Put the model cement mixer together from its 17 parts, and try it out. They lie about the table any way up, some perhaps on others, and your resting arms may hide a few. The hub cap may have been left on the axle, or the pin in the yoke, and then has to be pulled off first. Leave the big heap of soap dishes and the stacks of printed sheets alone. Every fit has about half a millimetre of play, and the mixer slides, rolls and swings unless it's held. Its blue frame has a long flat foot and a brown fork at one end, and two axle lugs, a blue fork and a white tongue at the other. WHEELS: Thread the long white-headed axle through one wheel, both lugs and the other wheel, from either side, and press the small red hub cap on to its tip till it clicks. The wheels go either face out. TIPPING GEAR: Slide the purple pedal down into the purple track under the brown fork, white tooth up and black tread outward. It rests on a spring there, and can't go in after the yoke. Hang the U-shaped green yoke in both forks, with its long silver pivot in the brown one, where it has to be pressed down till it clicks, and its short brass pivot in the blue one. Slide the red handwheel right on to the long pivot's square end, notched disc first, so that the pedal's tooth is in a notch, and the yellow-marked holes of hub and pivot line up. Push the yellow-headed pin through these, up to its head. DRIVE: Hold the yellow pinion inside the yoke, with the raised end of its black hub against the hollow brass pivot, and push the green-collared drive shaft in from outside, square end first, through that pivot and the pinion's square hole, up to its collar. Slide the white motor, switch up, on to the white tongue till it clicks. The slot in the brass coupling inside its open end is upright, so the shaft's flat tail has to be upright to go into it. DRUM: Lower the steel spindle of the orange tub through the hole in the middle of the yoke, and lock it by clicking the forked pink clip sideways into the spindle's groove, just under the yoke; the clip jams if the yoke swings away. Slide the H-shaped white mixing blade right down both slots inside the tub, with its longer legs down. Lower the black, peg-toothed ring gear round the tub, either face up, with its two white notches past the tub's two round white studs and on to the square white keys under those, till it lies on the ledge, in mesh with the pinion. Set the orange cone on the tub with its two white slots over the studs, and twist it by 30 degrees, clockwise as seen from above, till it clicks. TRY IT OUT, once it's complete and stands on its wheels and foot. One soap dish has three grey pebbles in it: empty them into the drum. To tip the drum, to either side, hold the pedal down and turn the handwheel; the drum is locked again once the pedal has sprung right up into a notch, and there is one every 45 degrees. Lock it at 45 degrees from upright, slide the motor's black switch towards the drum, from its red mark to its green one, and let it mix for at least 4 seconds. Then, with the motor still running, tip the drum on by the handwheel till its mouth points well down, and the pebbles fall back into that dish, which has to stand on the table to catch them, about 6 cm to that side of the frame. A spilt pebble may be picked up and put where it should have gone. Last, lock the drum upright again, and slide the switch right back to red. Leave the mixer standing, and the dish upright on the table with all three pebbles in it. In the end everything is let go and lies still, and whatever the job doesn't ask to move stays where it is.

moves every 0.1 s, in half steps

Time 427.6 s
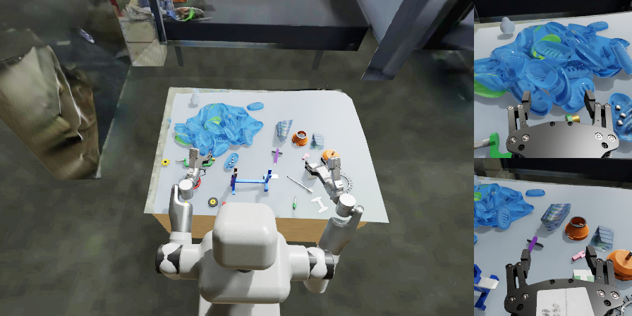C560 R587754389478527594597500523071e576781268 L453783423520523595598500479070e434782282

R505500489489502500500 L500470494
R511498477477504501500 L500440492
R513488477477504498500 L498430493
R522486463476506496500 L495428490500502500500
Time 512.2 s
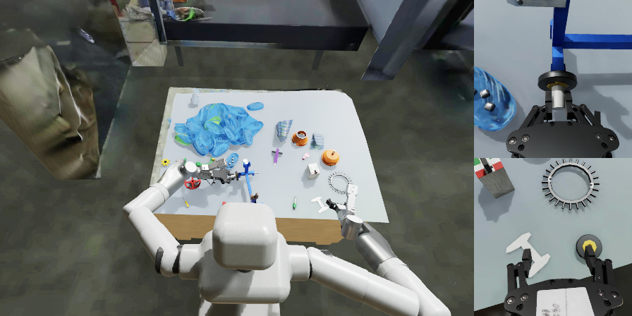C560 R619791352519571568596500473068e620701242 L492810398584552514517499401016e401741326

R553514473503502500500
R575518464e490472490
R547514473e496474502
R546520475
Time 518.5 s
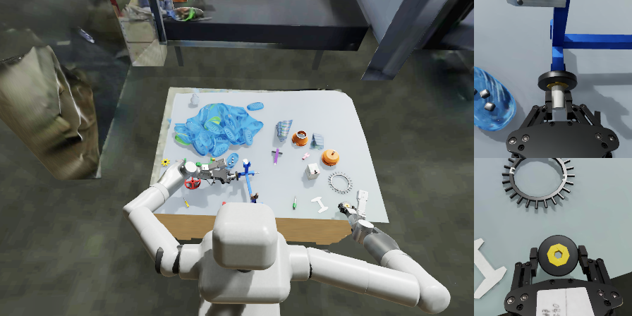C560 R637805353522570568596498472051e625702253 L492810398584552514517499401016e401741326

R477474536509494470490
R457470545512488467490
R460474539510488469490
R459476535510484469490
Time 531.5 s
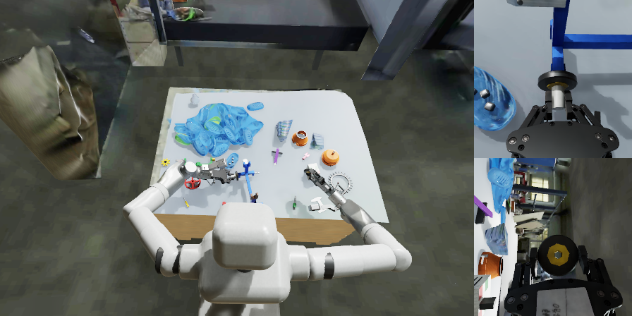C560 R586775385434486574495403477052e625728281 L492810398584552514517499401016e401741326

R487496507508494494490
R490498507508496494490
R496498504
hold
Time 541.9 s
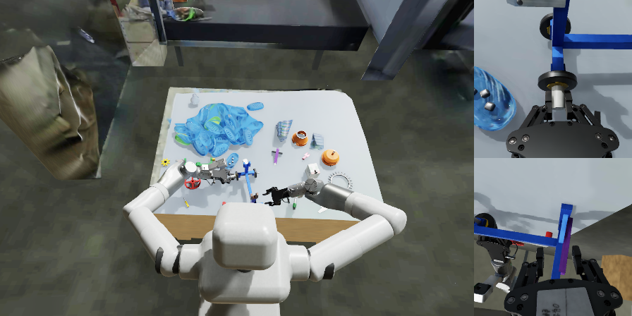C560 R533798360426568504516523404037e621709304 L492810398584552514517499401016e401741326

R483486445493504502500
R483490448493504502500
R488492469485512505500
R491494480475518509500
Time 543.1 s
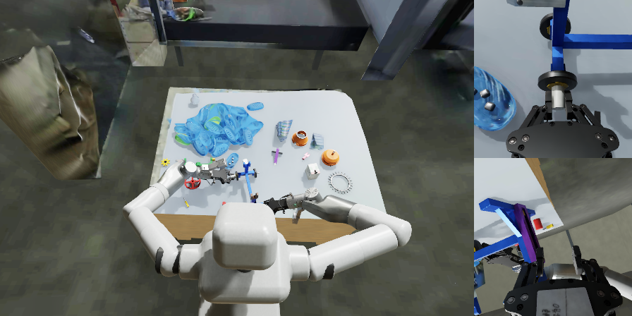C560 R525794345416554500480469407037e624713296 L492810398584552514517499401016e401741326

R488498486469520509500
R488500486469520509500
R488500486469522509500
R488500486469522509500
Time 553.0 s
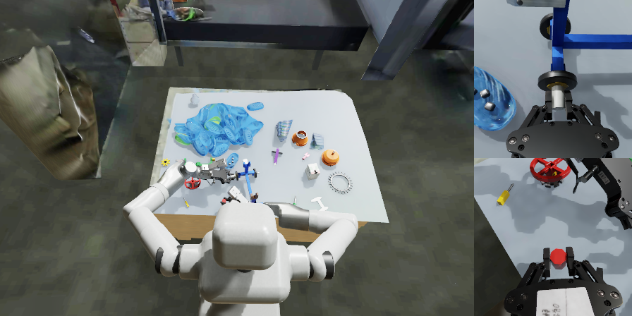C560 R481803361429551549560507580020e602749313 L492810398584552514517499401016e401741326

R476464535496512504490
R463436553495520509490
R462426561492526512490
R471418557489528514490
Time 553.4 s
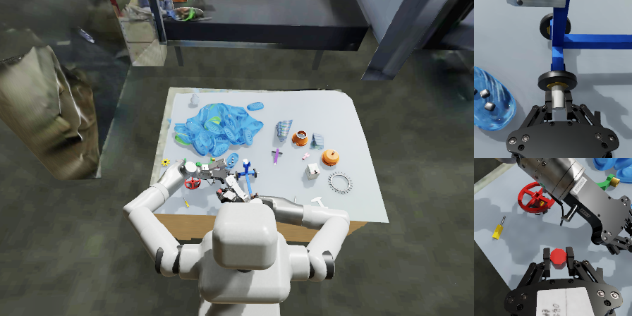C560 R475792371435550557571516568020e596752317 L492810398584552514517499401016e401741326

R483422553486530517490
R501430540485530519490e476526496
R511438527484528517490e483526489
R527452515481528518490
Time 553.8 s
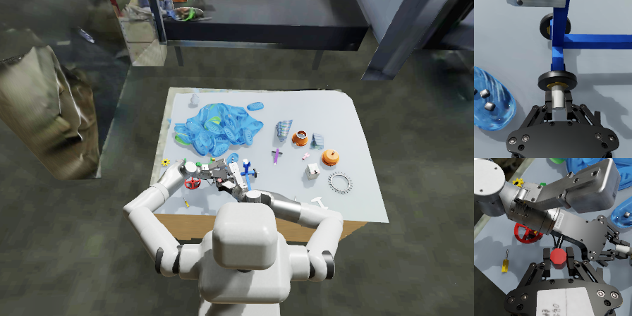C560 R477780379442551564581531549020e592756317 L492810398584552514517499401016e401741326

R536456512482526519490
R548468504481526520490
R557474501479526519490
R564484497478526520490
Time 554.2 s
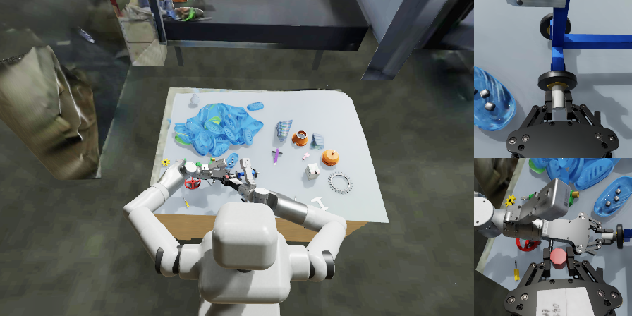C560 R486773379447553567583548528020e595757312 L492810398584552514517499401016e401741326

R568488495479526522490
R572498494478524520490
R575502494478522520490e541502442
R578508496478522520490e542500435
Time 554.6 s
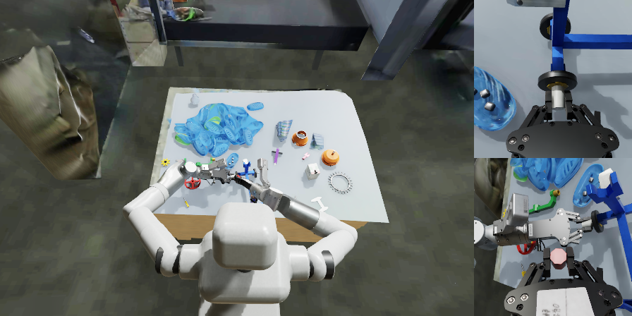C560 R500773378450555566577563506020e603757303 L492810398584552514517499401016e401741326

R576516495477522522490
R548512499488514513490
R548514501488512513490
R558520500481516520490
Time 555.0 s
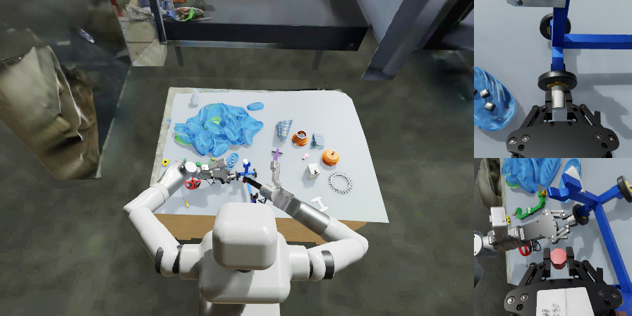C560 R511775377449557564568573490020e610754293 L492810398584552514517499401016e401741326

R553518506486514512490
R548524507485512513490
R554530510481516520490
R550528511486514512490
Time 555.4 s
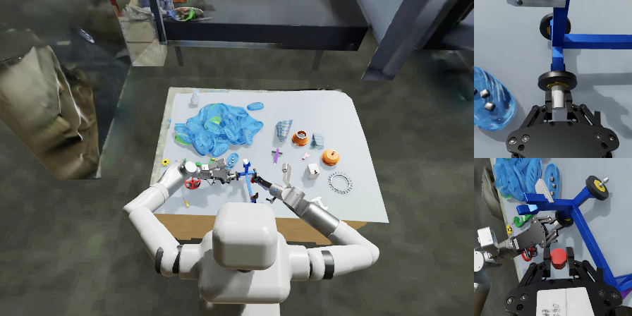C560 R521780379449558563558578475020e614751286 L492810398584552514517499401016e401741326

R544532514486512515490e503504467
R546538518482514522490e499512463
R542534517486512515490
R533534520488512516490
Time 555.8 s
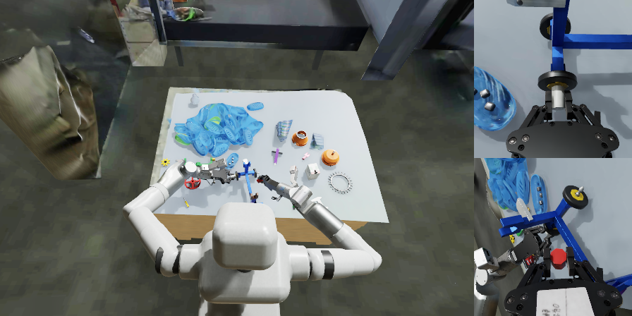C560 R528786382446558561546581464020e614752281 L492810398584552514517499401016e401741326

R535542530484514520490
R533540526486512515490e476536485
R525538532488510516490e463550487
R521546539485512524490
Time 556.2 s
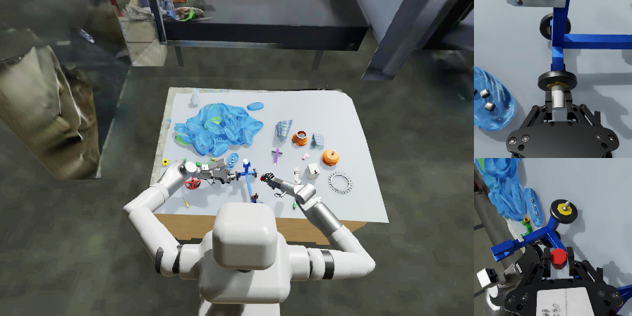C560 R533793388443557559533582453020e610758280 L492810398584552514517499401016e401741326

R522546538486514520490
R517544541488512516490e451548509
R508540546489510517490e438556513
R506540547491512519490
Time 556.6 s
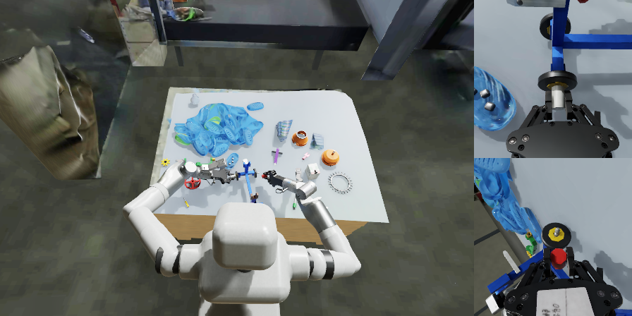C560 R536802396441555559519581444020e601766282 L492810398584552514517499401016e401741326

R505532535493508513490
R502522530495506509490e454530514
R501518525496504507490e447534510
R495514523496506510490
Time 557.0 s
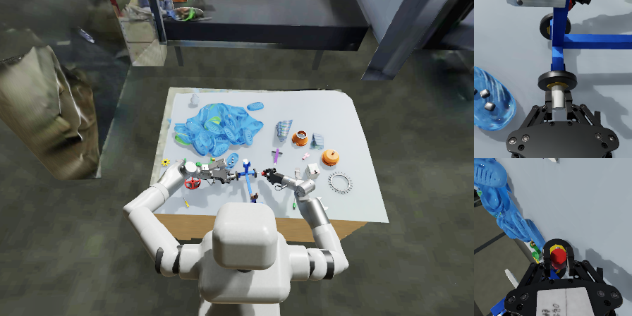C560 R536807401439553559512580441020e593772285 L492810398584552514517499401016e401741326

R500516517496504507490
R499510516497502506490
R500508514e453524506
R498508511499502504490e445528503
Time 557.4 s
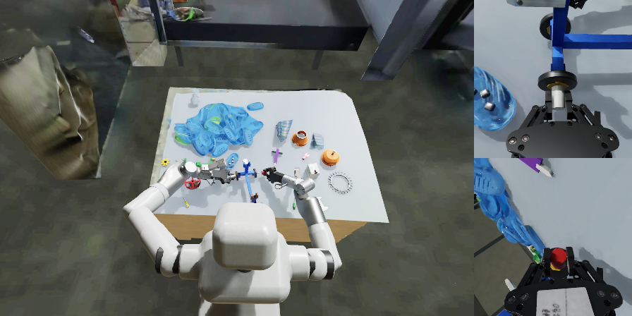C560 R536809404439552559509579439020e588774287 L492810398584552514517499401016e401741326

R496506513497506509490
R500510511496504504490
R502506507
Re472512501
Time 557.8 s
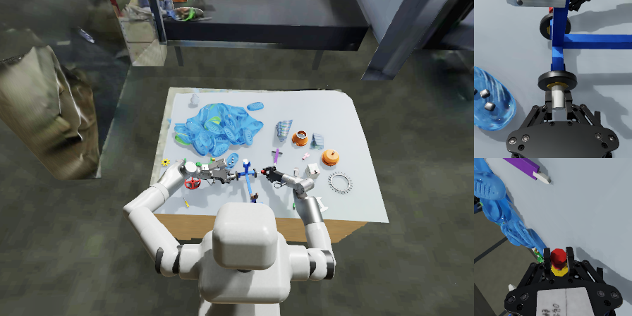C560 R536810406439552559507578438020e584776287 L492810398584552514517499401016e401741326

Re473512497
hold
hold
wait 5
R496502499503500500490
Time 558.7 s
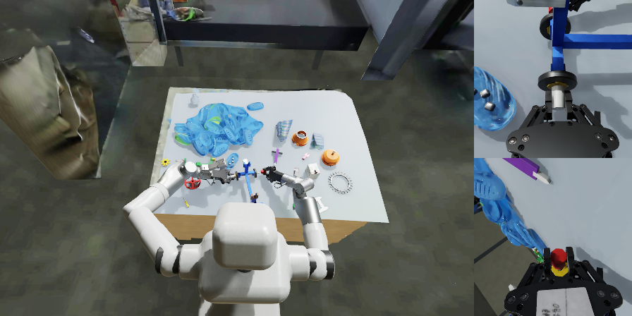C560 R536810406439552560506578438020e580778287 L492810398584552514517499401016e401741326

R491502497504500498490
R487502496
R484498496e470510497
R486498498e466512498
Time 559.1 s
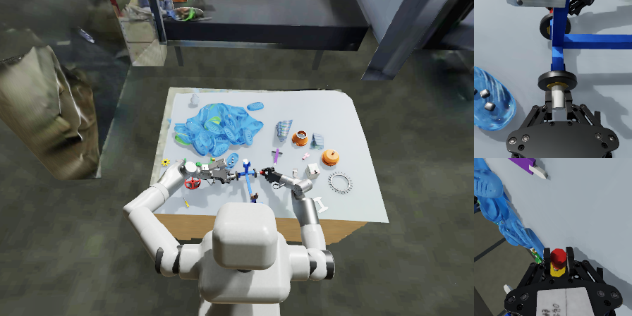C560 R534811405439552560507579439020e578779286 L492810398584552514517499401016e401741326

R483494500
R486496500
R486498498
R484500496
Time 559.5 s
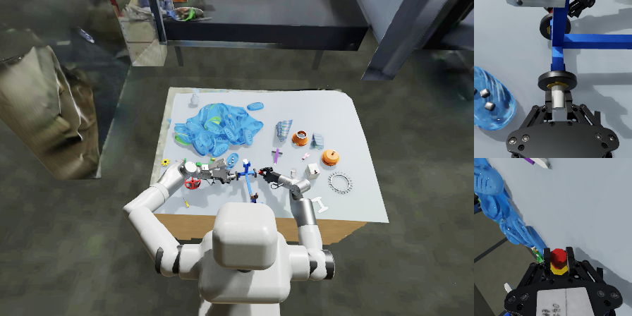C560 R532810405439551560506579439020e575780286 L492810398584552514517499401016e401741326

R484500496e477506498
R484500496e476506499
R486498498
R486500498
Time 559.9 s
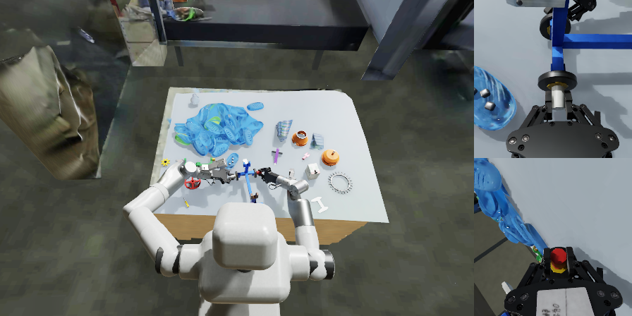C560 R530810405439551560506579439020e572781285 L492810398584552514517499401016e401741326

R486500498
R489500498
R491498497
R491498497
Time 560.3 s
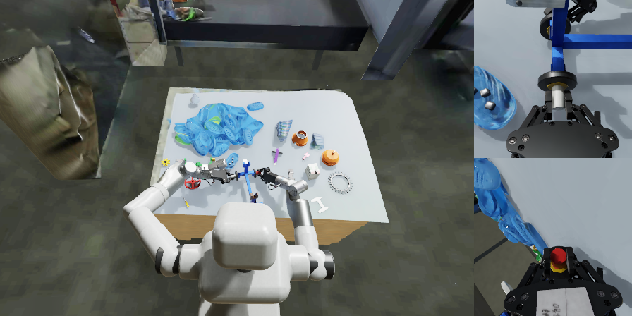C560 R529810404439551561506579439020e571781285 L492810398584552514517499401016e401741326

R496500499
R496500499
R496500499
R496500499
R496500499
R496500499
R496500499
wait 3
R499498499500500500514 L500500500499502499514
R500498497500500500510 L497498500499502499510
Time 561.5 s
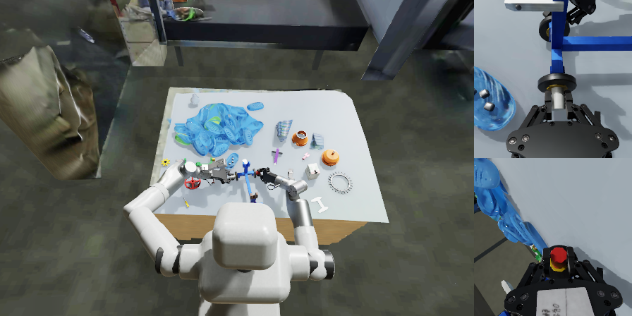C560 R528811404439551560506579439025e571781285 L493810397585551513516499401021e401741327

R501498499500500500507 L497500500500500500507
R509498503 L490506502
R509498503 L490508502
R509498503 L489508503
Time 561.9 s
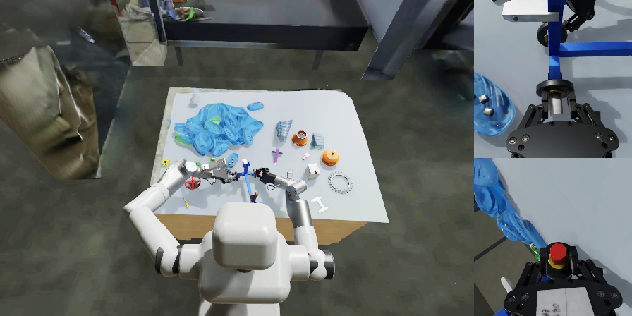C560 R527810404438551560506579439029e571781285 L494809397585550513515499401025e401741327

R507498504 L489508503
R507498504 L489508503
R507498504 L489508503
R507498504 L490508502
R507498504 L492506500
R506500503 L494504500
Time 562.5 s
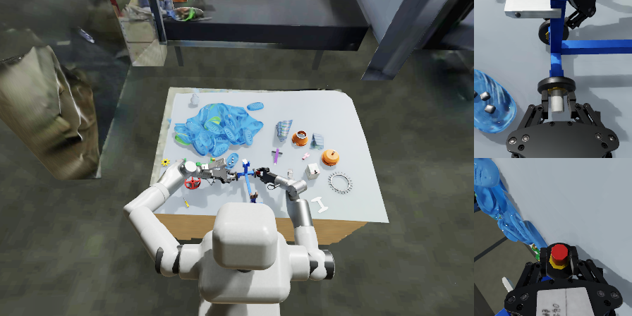C560 R528810404439551560506579439029e571781285 L493810398585551513516499401025e401741326

L494504500
L494504500
L496504499
L496504499
L497504500
L496504502
L494504500
L496504499
L497504500
L497504500
R516486483 L472490495
R532472467 L447476492
R541468462504496493500 L439468495504506507500
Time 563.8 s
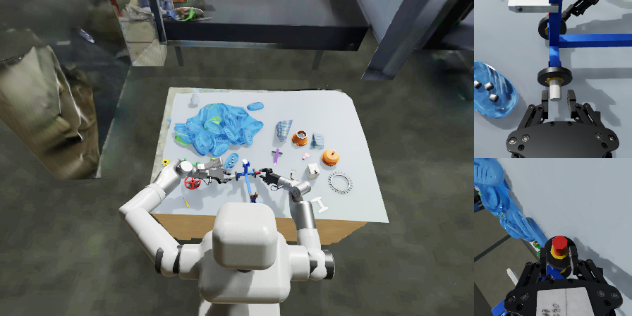C560 R532807400439551560507579440029e574781282 L487807396585552512515499401025e397739325

R539470462507492487500 L447470494509512511500
R533474471512486481500e516498480 L469476492513520518500
R529478478515484476500e515496487 L481484491516524524500
R529474484516482474512 L500482489518526525506
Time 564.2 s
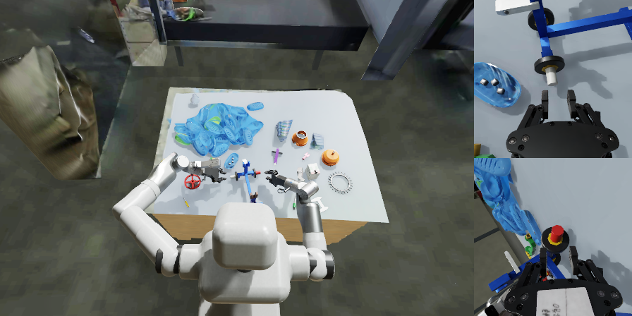C560 R539801395440555559524582448030e579780278 L481802395578562506500510400025e395733325

R531470482518482473512 L504482487516526524506
R538466483519482471509 L511480486516528524500
R539464482518480473500 L517480485518528522500
R545462485518482473500 L525478482518528522500
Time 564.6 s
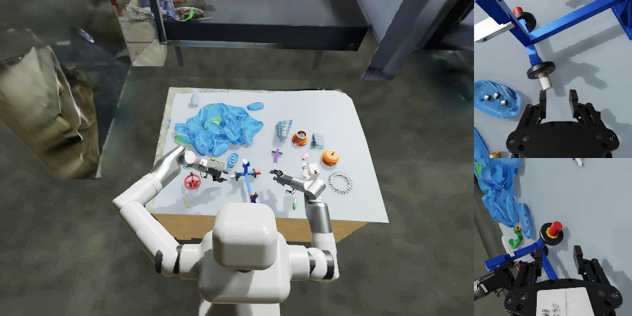C560 R546795392444559558546581464040e587776277 L484799392568574500478520404030e396728329

R546458486518482473500 L525480479516528524500
R548456484518482473500 L532478478516528524500
R550454484518482473500 L533480479518528525500e522482523
R550454484518482473500 L538482478518528525500e528482526
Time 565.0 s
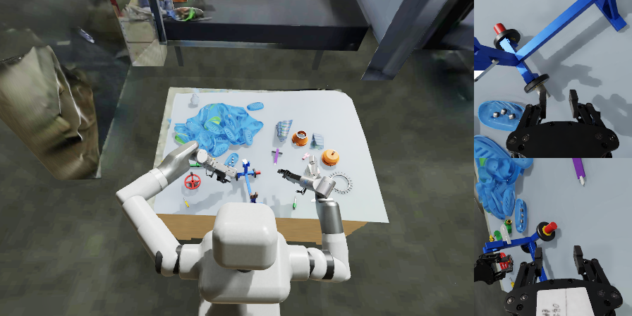C560 R556786389447562559565574481040e596771276 L489795388553584498456525414030e400723333

R552454486518482473500e569448488 L542480479518528522500
R551454487518482473500e575438485 L542482479518528522500
R553460484516482468500 L539484479516528524500
R550460484516482471500 L540486478516530524500
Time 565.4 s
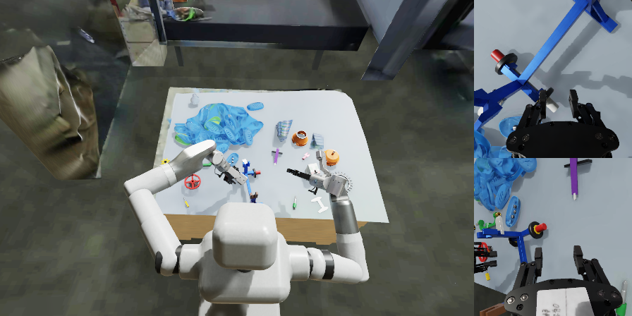C560 R566776387452564560580561499040e608761274 L497792384539592499437526427030e407718339

R548456487518482473500e545450485 L540486480516528524500
R546458489518482473500e546444483 L539490482516528524500
R546464486515482470500 L538492483519528523500e559448528
R539466488515482473500 L534496485519528523500e563442526
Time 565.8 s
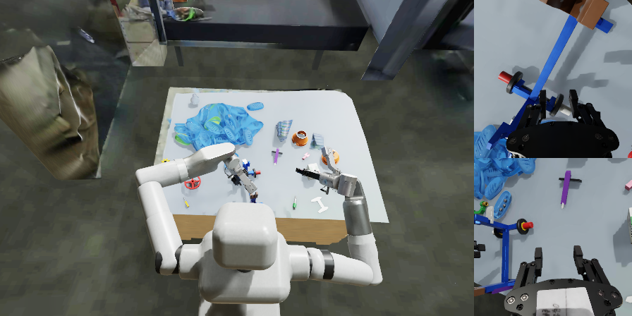C560 R575768385457565562589543517040e615753271 L505790380524597505420522444030e418711345

R534466491515482476500e532450481 L527496489518526525500
R521482492509490484500e533444479 L517498494510516515500
R520488494508490483500 L515502495509516514500
R518490492509486481500 L513506498512518517500e548458507
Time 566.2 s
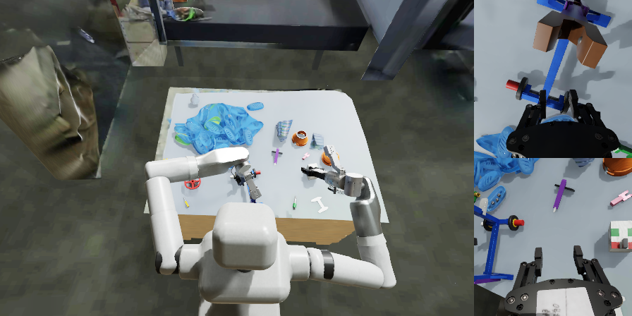C560 R580763384459565564591529529040e620743267 L509790378513599510411516458030e427705348

R518486495509488484500e526438478 L515504495510518515500e550452506
R513492493508490483500e525436477 L506502503513518515500
R511498491508490480500 L506506503513516515500
R508498491508488483500 L507508498510516515500
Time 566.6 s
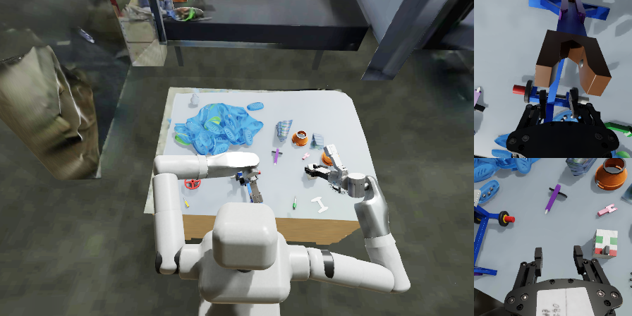C560 R583760383463565566592515537040e624734264 L512790378505598517405510470030e435698348

R505498494505492491500e507472490 L504506498506510511500e537472499
R504498498505492489500e507472490 L502508504509512511500e538468497
R504502496508488483500 L499510510513516515500
R501500496511488483500 L500514506513518518500
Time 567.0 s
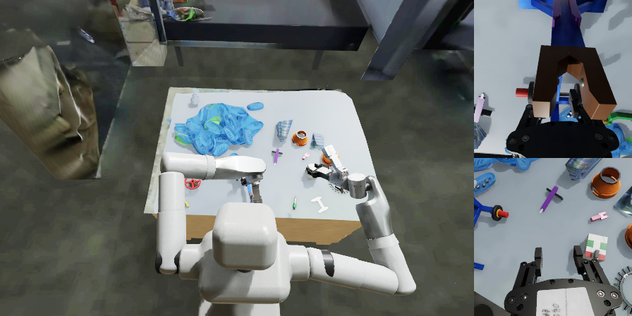C560 R585759383464564568590503544040e625730262 L512792378498597523402503480030e442694348

R498502496505494491500 L500508503506510511500
R497504497
L496500504
L496500502
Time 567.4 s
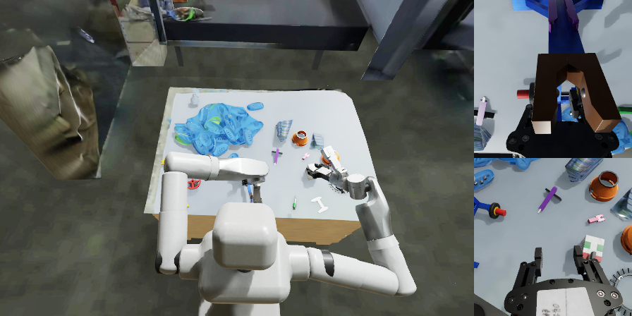C560 R585759383465564568589500546040e624730262 L513793378496597525401500483030e445694348

L496500502
R499502499
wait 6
L499522507
L499540510
L500540506
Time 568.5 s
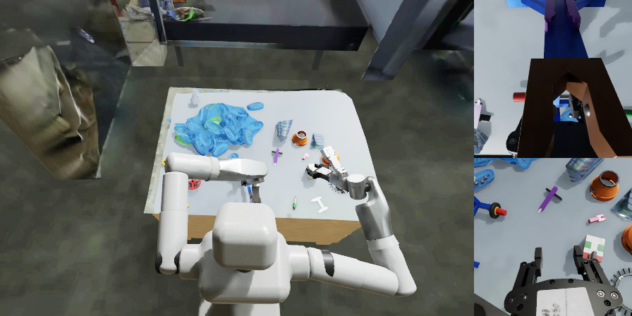C560 R585759383465564568589500546040e624730262 L512797380496597525402500483030e446696349

L502532504
L503528506
L502526504
L501522501
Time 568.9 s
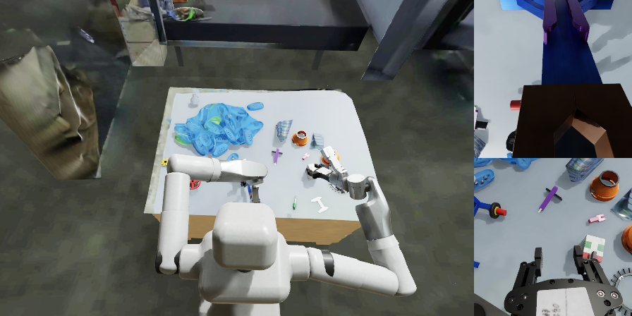C560 R585759383465564568589500546040e624730262 L511802381496597525402500483030e447699349

L501520501
L503516503
L503514503
L504514501
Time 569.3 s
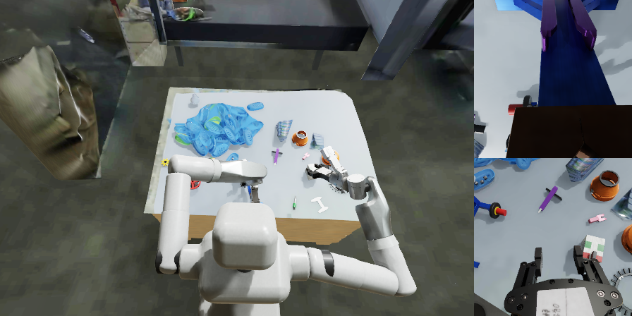C560 R585759383465564568589500546040e624730262 L511805382496597525402500483030e447701349

L503512500501502499492
L503508500501502499492
L501506499500500500487
L501504499500500500492e496516502
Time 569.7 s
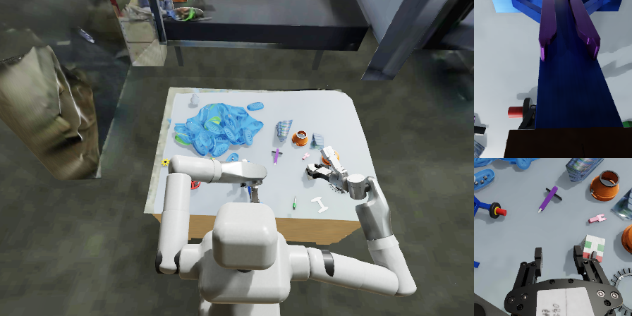C560 R585759383465564568589500546040e624730262 L511806382496597526401500483019e447702349

L503504500500500500486e496514502
L503504497499500499490
L501502499500500500494
L503502497500500500494
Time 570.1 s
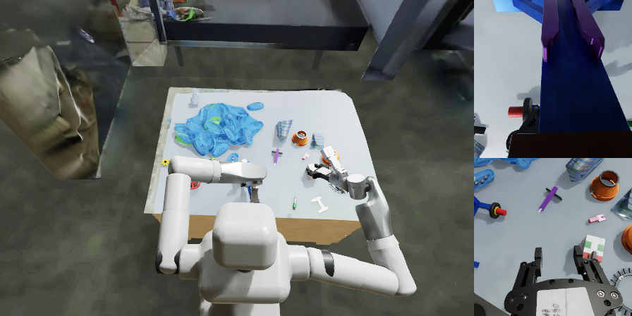C560 R585759383465564568589500546040e624730262 L511806382496596526401500483014e447703350

L503502497500500500494
hold
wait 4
L501484499
L501466499
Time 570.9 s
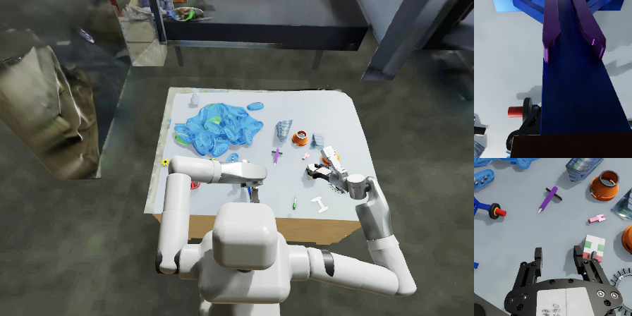C560 R585759383465564568589500546040e624730262 L511805381495597525401499483014e447702350

L501452501
L502446510
L503464508
L503480508
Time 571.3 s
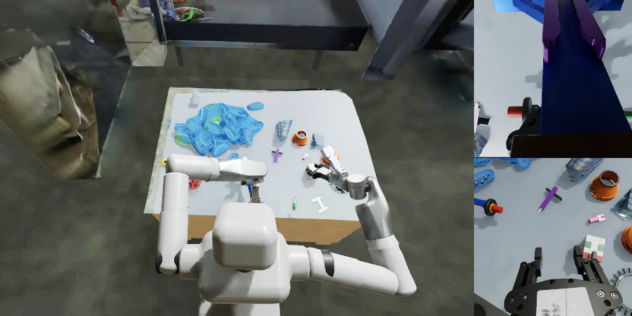C560 R585759383465564568589500546040e624730262 L512799381495597525401500484014e445699349

L500492506
L500492506
L502492507
L502492507
L502492507
L502492507
L502492507
L502492507
L500494506
L500496503
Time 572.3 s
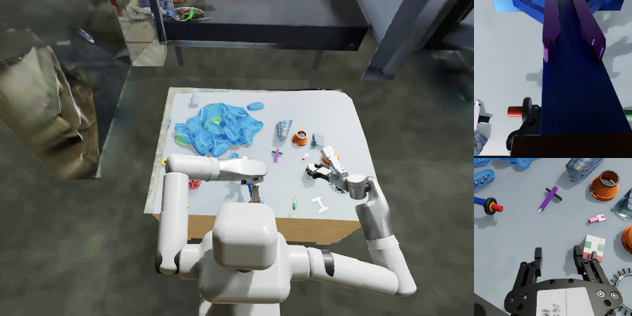C560 R585759383465564568589500546040e624730262 L512798382496597526401500483014e445698349

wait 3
L499498501500516500490
L499498501500532500490
L497500503500536500490
L496502504500536500490
